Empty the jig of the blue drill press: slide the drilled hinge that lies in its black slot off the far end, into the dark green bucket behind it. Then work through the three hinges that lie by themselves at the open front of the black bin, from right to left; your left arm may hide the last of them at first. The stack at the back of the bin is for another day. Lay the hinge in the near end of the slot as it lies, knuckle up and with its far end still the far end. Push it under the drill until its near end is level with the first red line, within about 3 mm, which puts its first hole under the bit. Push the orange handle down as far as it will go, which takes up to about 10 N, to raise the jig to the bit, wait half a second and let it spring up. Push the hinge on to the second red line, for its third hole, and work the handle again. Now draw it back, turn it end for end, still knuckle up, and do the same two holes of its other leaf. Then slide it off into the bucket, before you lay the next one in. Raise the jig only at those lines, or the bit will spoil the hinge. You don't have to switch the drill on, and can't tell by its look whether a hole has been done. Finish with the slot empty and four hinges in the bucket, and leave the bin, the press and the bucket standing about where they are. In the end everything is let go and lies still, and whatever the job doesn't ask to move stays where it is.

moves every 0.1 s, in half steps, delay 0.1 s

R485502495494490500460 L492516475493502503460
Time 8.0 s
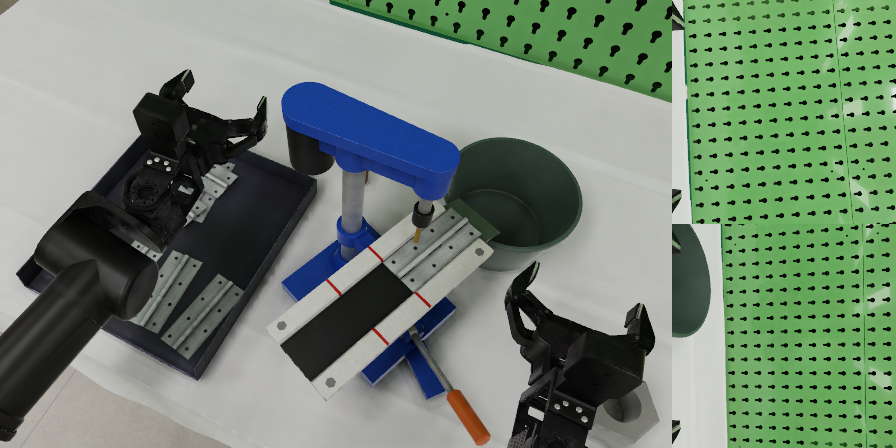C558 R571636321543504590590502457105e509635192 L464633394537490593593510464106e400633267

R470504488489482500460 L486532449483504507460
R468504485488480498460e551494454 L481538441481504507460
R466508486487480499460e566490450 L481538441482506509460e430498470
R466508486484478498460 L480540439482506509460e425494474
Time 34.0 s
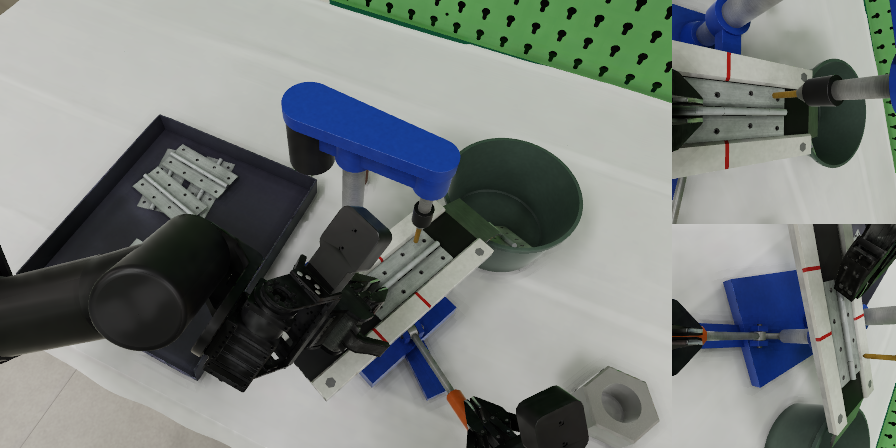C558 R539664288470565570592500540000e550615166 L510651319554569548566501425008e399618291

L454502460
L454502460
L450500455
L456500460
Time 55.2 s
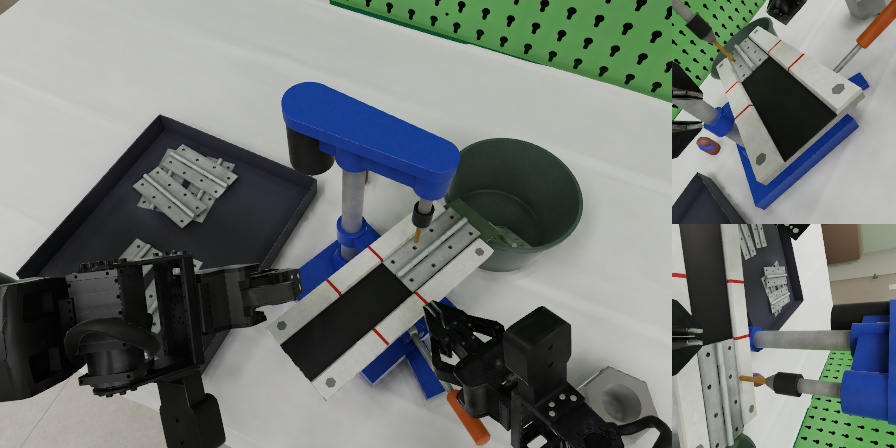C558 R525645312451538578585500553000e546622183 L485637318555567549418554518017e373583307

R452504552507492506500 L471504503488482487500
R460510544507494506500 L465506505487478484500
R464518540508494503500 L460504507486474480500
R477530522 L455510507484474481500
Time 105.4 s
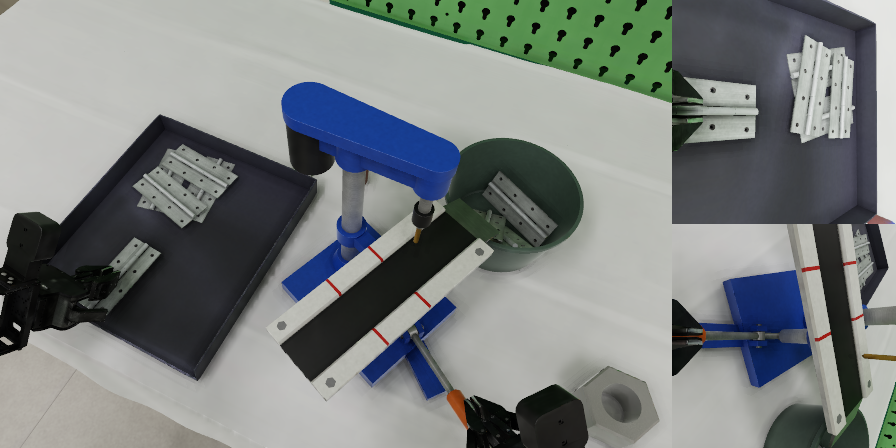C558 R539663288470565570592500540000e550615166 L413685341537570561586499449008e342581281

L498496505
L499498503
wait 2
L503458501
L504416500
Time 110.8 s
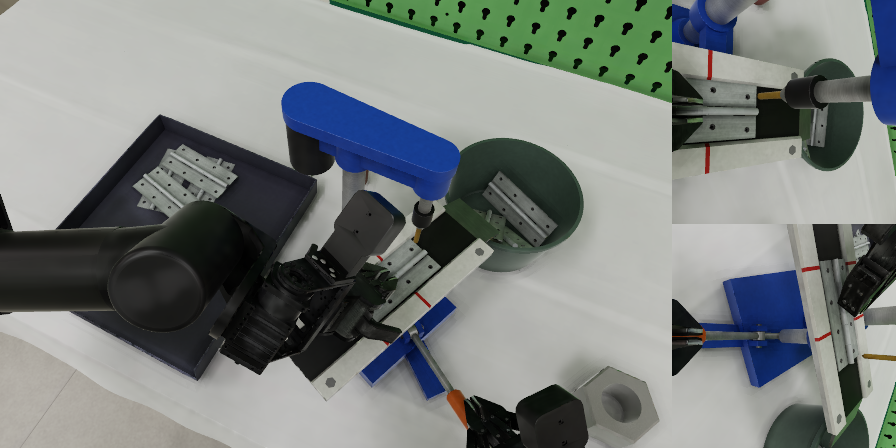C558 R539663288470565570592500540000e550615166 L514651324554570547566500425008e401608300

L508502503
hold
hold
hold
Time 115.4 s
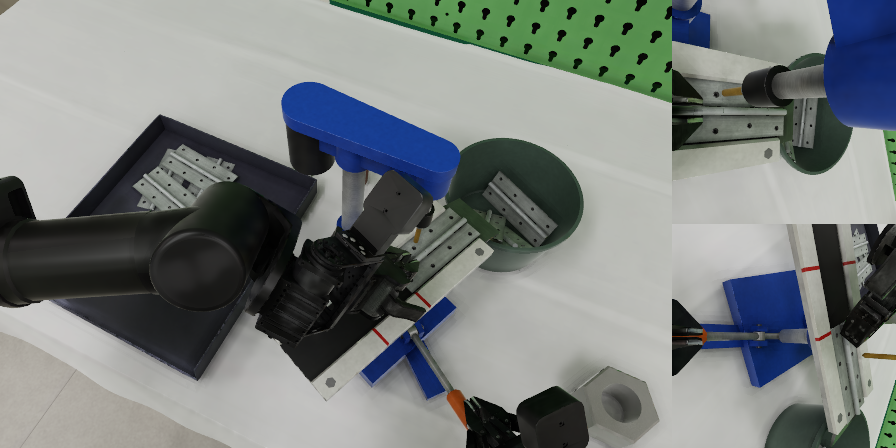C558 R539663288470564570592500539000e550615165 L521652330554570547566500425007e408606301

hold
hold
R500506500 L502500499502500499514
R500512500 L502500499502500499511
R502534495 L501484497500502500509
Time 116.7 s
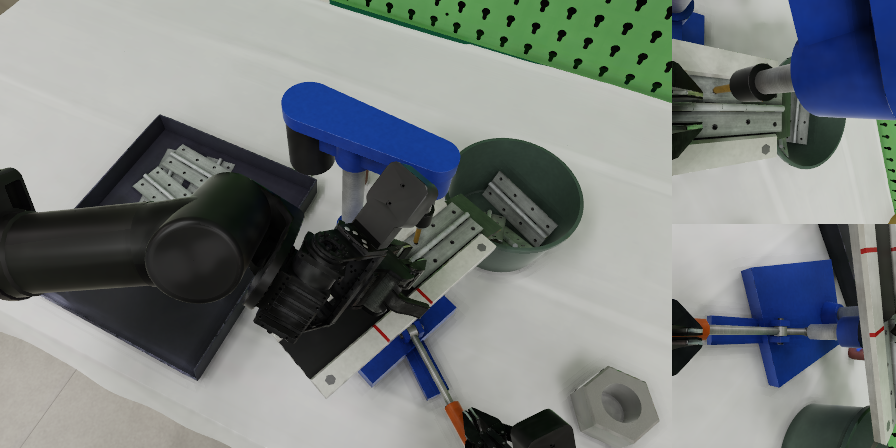C558 R541675288470562573592499539000e547617165 L522648329555570547565500424017e409605302

R496526484494500500500
R495528483494500500500
R495528483494500500500
R494506485492500501500
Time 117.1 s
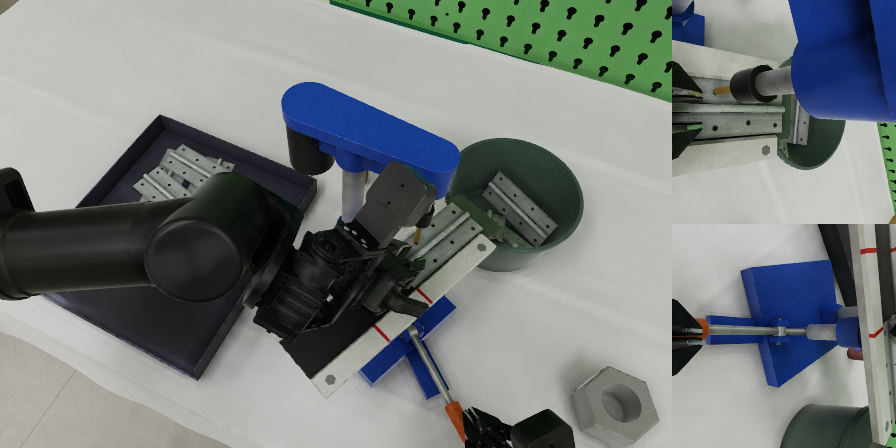C558 R541675288470561573592498540000e547617165 L522648330555570547565500424017e408605302

R494486490492500501500
R494468496
R494458502
R493456505 L500512500
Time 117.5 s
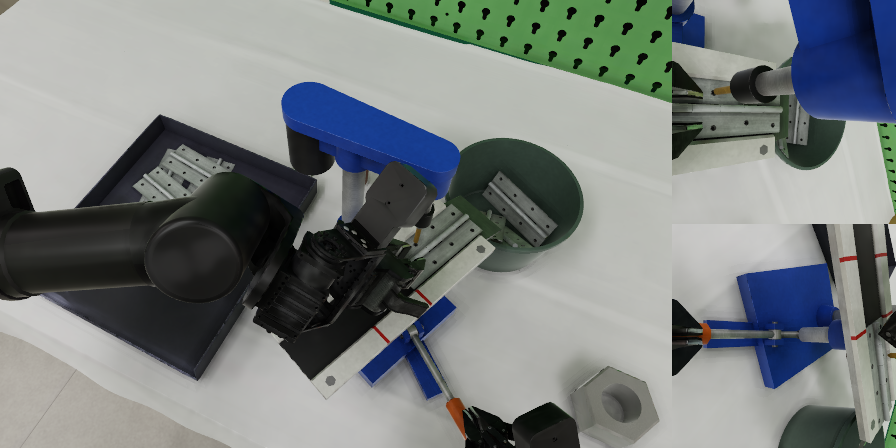C558 R540670287470563571592500539000e548616165 L522648330555570547565500424017e408605302

R494456507 L500526500
R497478503 L499528498498500501496
R499492503 L500520496
L501508497500500500483
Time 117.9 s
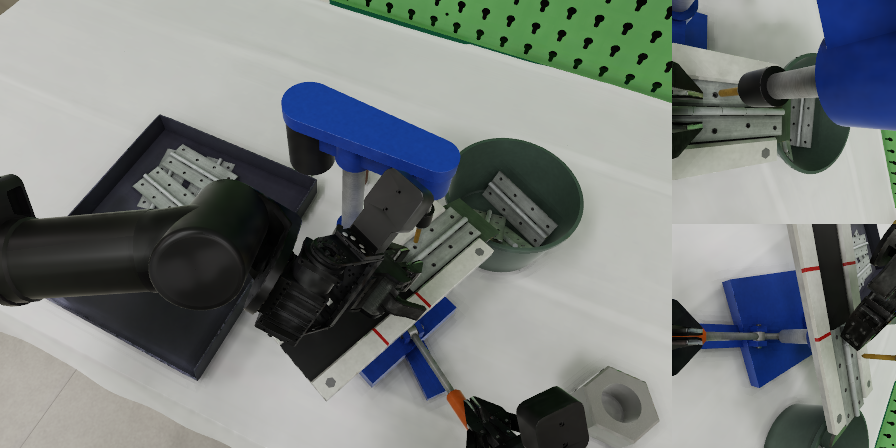C558 R539663288470564570592500540000e550615165 L521651330554569547566500425016e408606302

L502504495500500500485
L500500496501500502493
L498496494500500500493
L484494483500502500493
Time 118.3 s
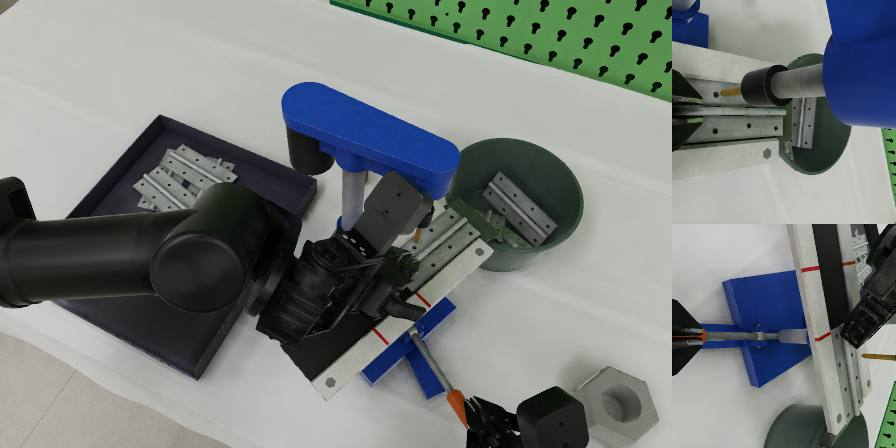C558 R539663288470564570592500540000e550615165 L521651330554569548566500425008e408607301

L469496471
L457498461
L449500454
L456502460
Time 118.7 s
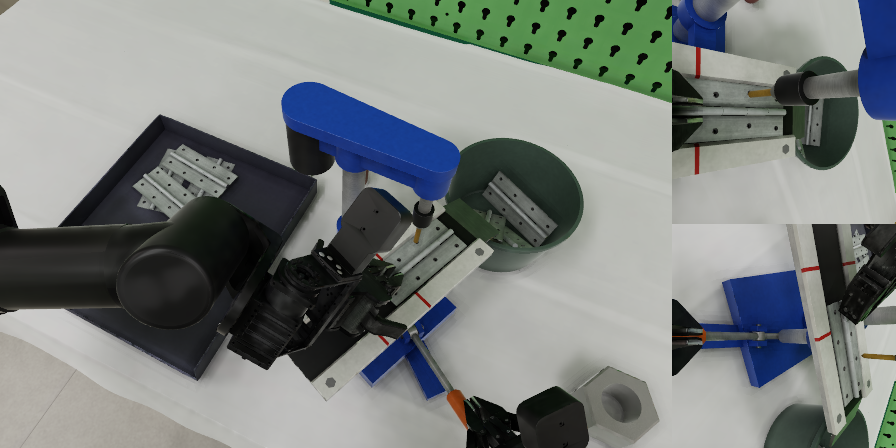C558 R539663288470564570592500540000e550615165 L515650324554569548565501424008e401608300

L455502458
L449500454
L456502460
L454504460e457514478
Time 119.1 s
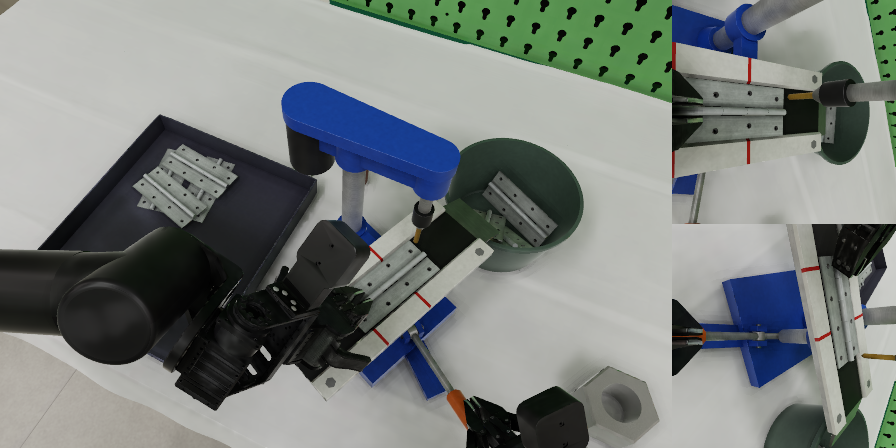C558 R539663288470564570592500540000e550615165 L505650315554569547565500424008e392610298

L449502454e452512476
L454504456
L455502458
L449502454
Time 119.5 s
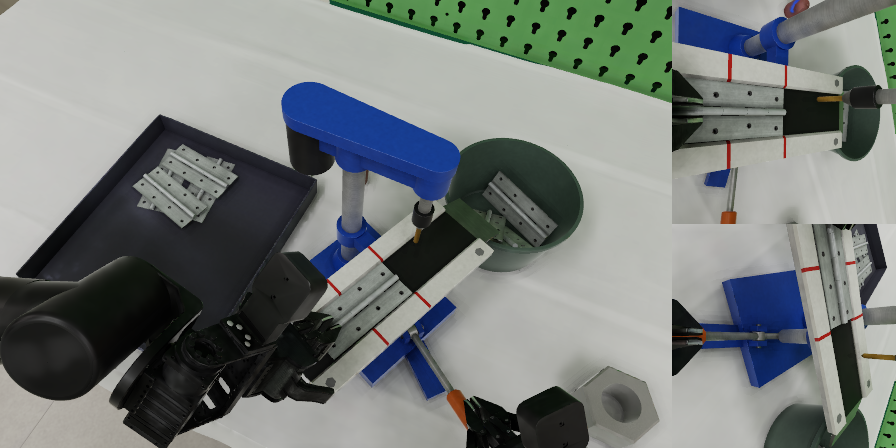C558 R539663288470564570592500540000e550615165 L496650307554569547565500424008e383611294

L455504458
L465508467
L473508474
L484506483498500501516
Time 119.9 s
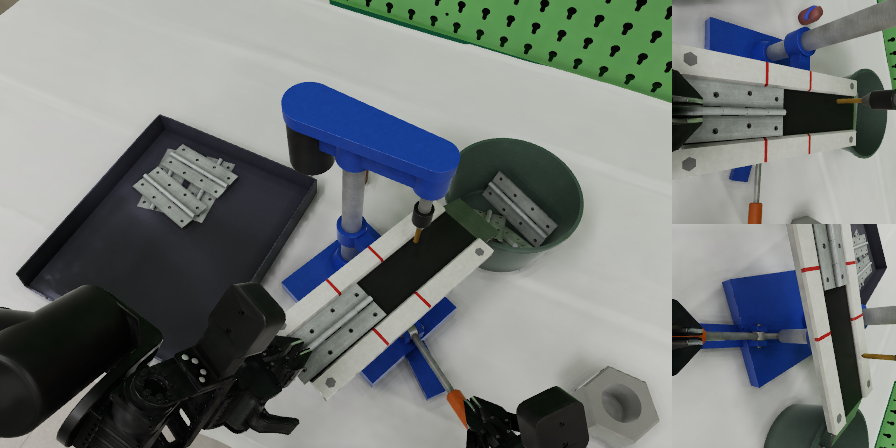C558 R539663288470564570592500540000e550615165 L488651300555569547565500424008e375610291

L495502493498500501516
L506488504489500511513
L513478510479500523505
L527476524478500526500
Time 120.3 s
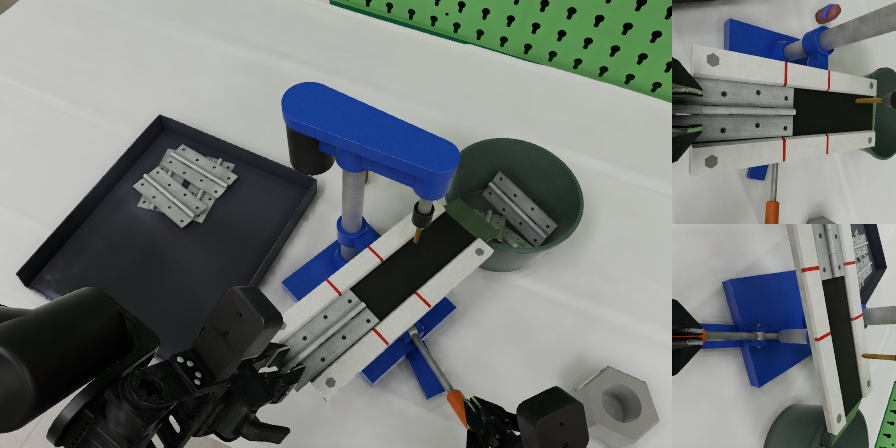C558 R539663288470564570592500540000e550615165 L485652298549577542566500425022e377610293

L533480528479500523500
L532488526479500523500
L530494527480500525500
L529496525480500525500e577442547
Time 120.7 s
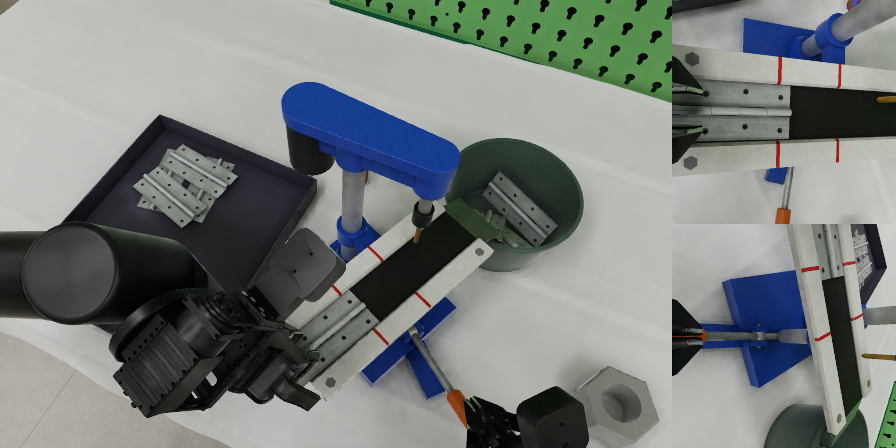C558 R539663288470564570592500540000e550615165 L489650302532591527566499425023e392605301

L529496523478500526500e575430548
L525494529481502527500
L523496525484502524500
L519498516490500517500
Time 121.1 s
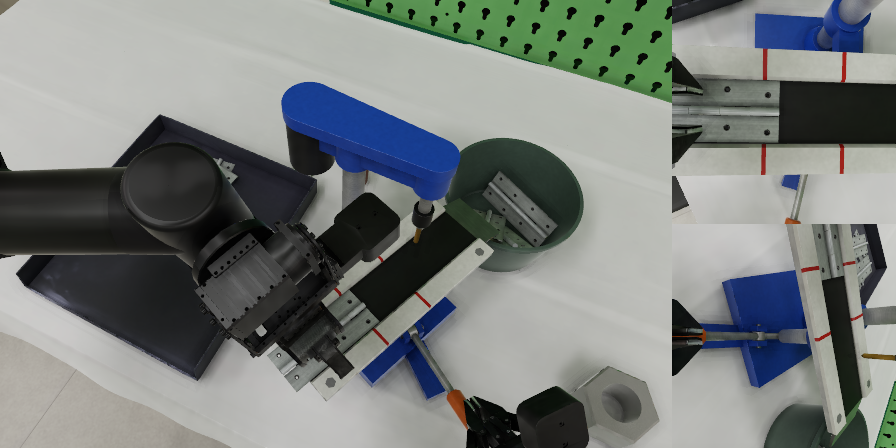C558 R539663288470564570592500540000e550615165 L494650305513599510566499425023e406595308

L511504506491500514500e539450517
L504510499489500515500e537446517
L499508509491500516500
L502508506495502509500
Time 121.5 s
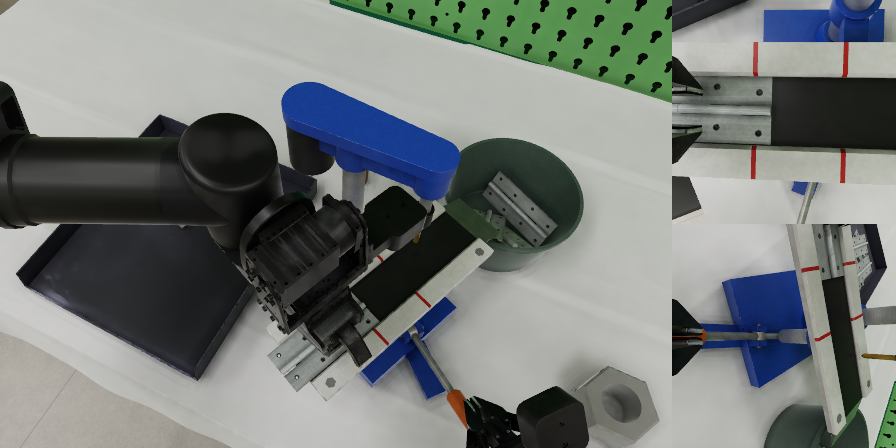C558 R539663288470564570592500540000e550615165 L495652306502600501566499425023e415588311

L503510503
L504508499500500500491e504466511
L502506495500500500491e505458513
L498500505503502501480
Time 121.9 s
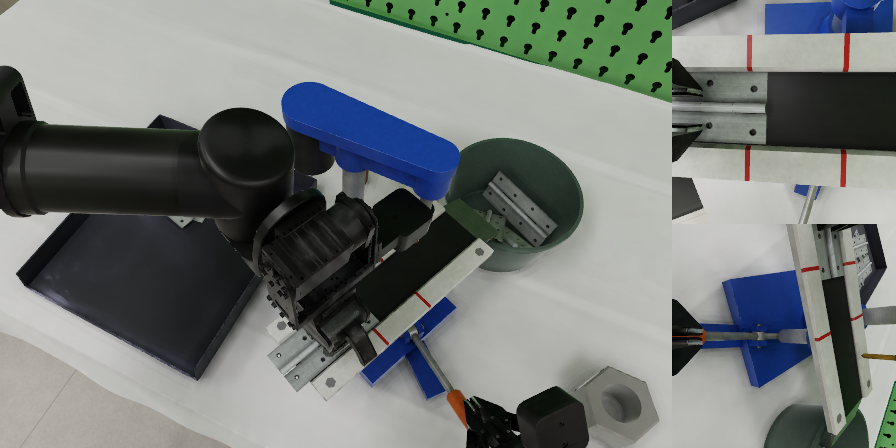C558 R539663288470564570592500540000e550615165 L496653306500600499566499425019e418584311

L497502503501502502484
L498502501500500500493
L499502498500500500493e501482504
L499502498500500500493e501482504
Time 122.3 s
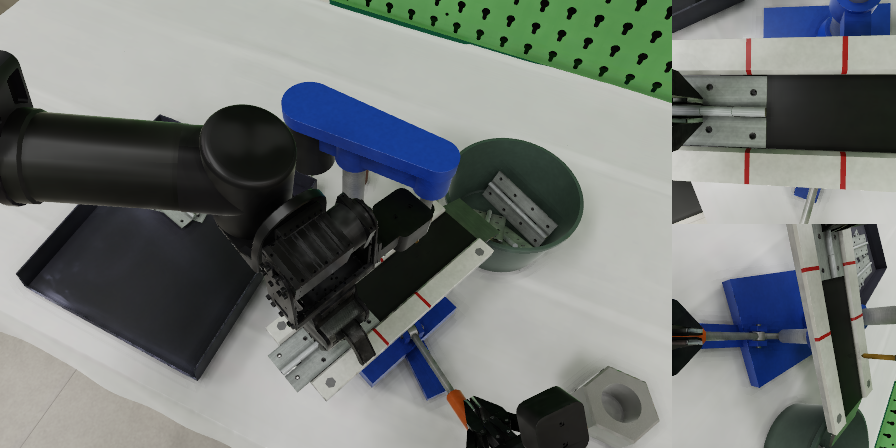C558 R539663288470564570592500539000e550615165 L495653307500600499566500425008e418581312

hold
hold
hold
hold
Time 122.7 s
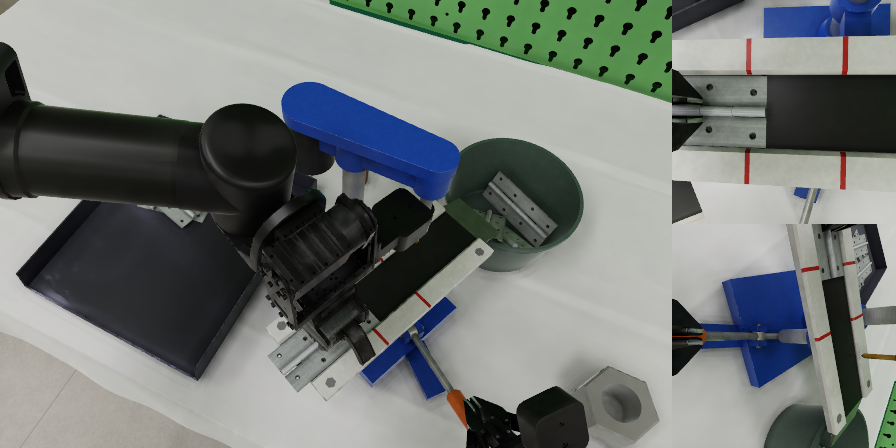C558 R539663288470564570592500539000e550615165 L495653307500600500566500425008e418580313

hold
L500486500
L500472500
L501454504502516499493
L502442506501530497493e518434508
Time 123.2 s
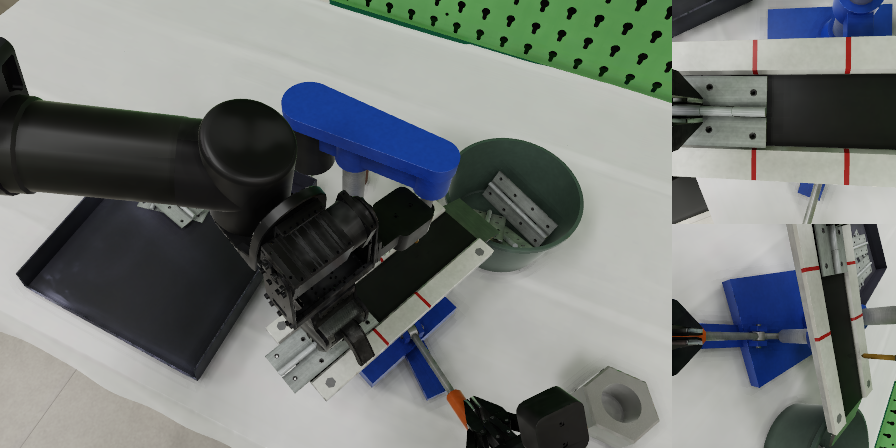C558 R539663288470564570592500539000e550615165 L494651306499600499564500423008e419577313

L507460506501550497493e539438500
L505480513504566500493
L504492505503568501493
L510490498499566498493
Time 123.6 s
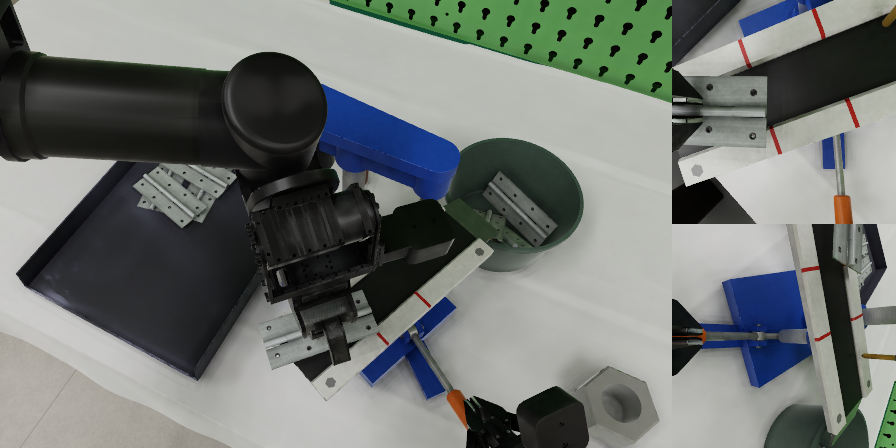C558 R539663288470564570592500539000e550615165 L494646308499600501528501404008e425570312

L512494491497568497493
L511492489497568497493
L506486498502582499493e494404507
L503484501502594499493e487386505
